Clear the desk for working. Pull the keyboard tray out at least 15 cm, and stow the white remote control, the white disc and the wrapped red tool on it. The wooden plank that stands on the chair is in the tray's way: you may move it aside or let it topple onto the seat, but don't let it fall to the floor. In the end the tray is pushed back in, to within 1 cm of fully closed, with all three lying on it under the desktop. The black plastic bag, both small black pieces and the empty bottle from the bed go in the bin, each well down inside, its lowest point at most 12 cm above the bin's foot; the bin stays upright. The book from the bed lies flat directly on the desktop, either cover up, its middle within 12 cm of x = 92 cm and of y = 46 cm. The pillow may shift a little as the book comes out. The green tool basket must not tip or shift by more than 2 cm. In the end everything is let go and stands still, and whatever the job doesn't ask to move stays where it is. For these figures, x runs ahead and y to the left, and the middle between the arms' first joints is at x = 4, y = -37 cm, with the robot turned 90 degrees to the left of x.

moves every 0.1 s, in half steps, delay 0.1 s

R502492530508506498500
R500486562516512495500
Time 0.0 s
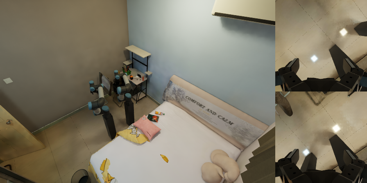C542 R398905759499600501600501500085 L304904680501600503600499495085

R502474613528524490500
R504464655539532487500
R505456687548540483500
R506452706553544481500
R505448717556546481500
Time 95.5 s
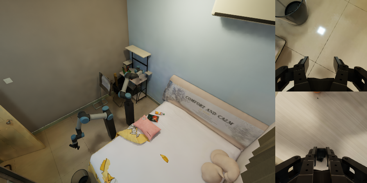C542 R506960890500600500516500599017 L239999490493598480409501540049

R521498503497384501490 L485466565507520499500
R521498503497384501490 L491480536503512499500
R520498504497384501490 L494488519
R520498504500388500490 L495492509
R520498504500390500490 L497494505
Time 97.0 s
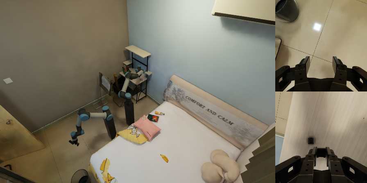C542 R511957890500600500417500556017 L236999501492599485414500551045

R500504500
hold
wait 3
R498524499
R499550497
R499570497
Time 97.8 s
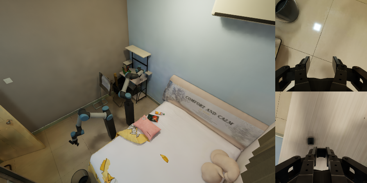C542 R512959890499600500417499556017 L236999501491598485414500551045

R499584497499498497490
R499582497
R499576497
R499570497
R496564498
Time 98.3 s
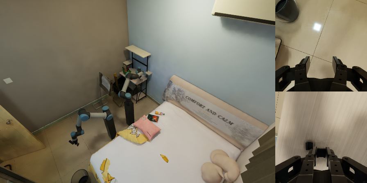C542 R512969890500600500417500556017 L236999501491598485414500551045

R496548500
R496534500
R496520500
R496512500
R496506500500498500514
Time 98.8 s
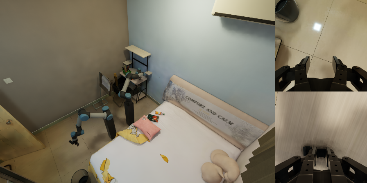C542 R512976890500600500417500556017 L236999501492599485414500551045

R496504500500498500510
R496504500500498500510
R497502501500500500510
R497502501500500500508
hold
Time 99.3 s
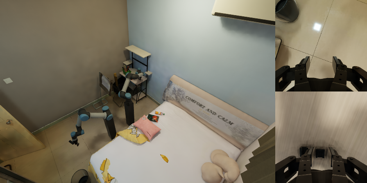C542 R512976890500600500417500556028 L236999501492599485414500551045

hold
hold
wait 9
R503478499
R504460497
R510454494500500500518
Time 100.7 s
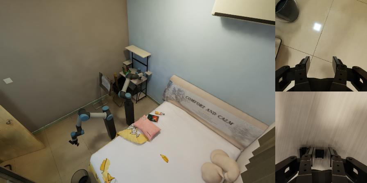C542 R511976890500600500417500556027 L236999501492599485414500551045

R516450491500500500518
R522462489502500501539
R527476488502500501539
R524496490503500499530
R518514492503500499521
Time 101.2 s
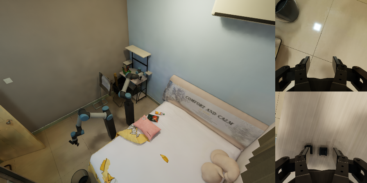C542 R513973888500600499417500556049 L236999501492599485414500551045

R514526496503500499512
R508534498
R507530499
R504522500
R503512499
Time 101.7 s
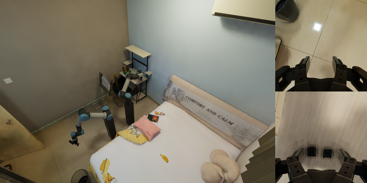C542 R515976888500600500417500556066 L236999501492599485414500551045

R503506499
R503502499500500500460
R502500501500500500460
R502500501500500500460
hold
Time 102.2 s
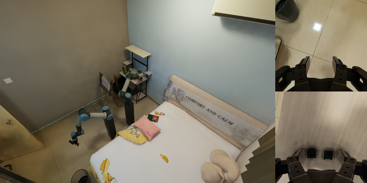C542 R515978887500600500417500556061 L236999501492599485414500551045

R502498501500500500460
R502498501500500500460
R500500500500500500466
R499500502500500500466
R499500502500500500466
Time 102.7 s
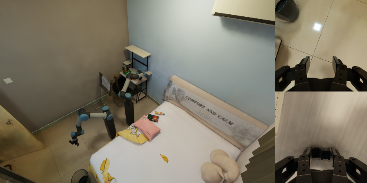C542 R515977888500600500417500556034 L236999501492599485414500551045

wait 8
R498468499 L494482524503504499500
R498434499 L487464548504508497500
R481394492496498503490 L475430591507516495500
R469358485495498504490 L464400628508524493500
R425350466487494511490 L458376660511530492500
R386354449481490517490 L457360682512532491500
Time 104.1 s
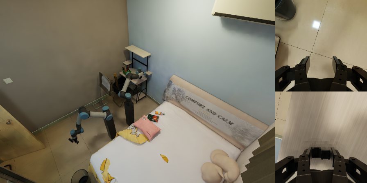C542 R514968887499600498417500555034 L234999510493599488417501556045

R346378432474486522490 L461354695511534492500
R317402418469484527490 L467350703513534493500
R298422407466482529490 L473350708511532497500
R288434400465482531490 L480352712510532499500
R286440392462482532490 L489354715509530500500
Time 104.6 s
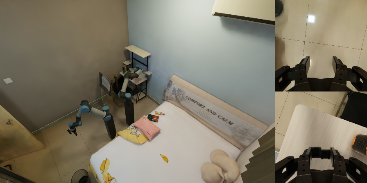C542 R491953877487598484413497550034 L228999539495600495428500569045

R287440386459482533490 L496358716508528502500
R291438379459482533490 L506360718507526504500
R296436373458482532490 L513364719506524506500
R302434366457484529490 L523368720507522508500
R306432359457484529490 L529370721506520510500
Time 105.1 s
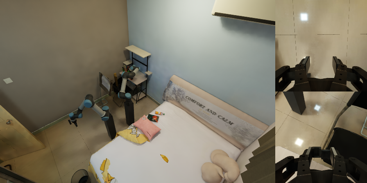C542 R460945860474589462410492543034 L227980571494600500439496579045

R311428353455486528490 L537374721505520512500
R317426347454486525490 L543376722504518514500
R322422341453488524490 L547378722505518516500
R329420338453488524490 L550380721505516516500
R333416334451490523490 L555380720507516517500
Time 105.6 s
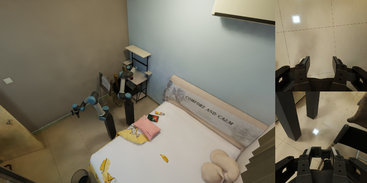C542 R432935838466573440409489539034 L232961605488599504447490584045

R339412332450490521490 L561382718508518518500
R345408329448490520490 L573384717511518517500
R349404326447490519490 L581384715515520519500
R355400323444492515490 L594388711519520519500
R361396321442492514490 L605390708522522521500
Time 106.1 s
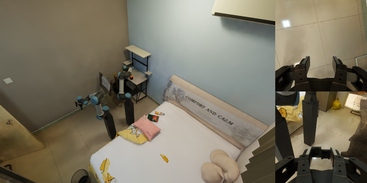C542 R408923814462550422408489537034 L241944638479597510457482588045

R367392318441494511490 L618394701529524523500
R373388316441494511490 L627396697531524522500
R379388317442494510490 L640400690537526525500
R384388320443494508490 L649402686539526524500
R401402343451494507490 L660406679544528524500
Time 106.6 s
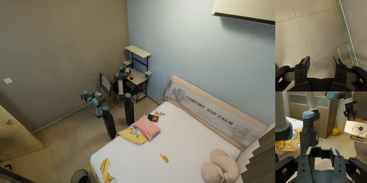C542 R388908787463521409407495537034 L258928669470592526471465589045

R418416366457496504490 L669410675548528524500
R443440408471496503490 L676414669552530522500
R465460440481498501490 L684418664554532518500
R481476464490498501490 L688422660556534515500
R490486481 L695426657559536509500
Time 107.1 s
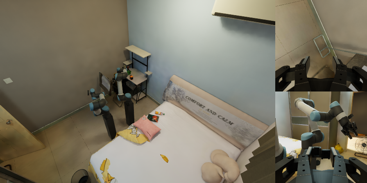C542 R377897770465501406406500535034 L283915695466578552489442580045

R495490488 L696432650559540505500
R498494492 L699436645559542500500
R499494493 L698444638560544494500
R500496496 L698448634559546491500
L699456627561548485500
